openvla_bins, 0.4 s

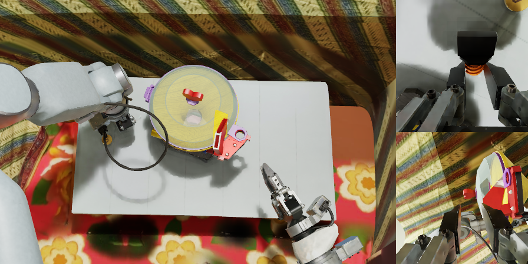R 143 80 1069, -49 -85 21, -6 28 96, 25. L -182 -28 1341, 8 23 97, -47 -85 24, 20. Camera 1316, 0 -27 -96

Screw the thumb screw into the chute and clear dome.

128 128 128 128 128 128 61 119 138 103 128 128 128 11
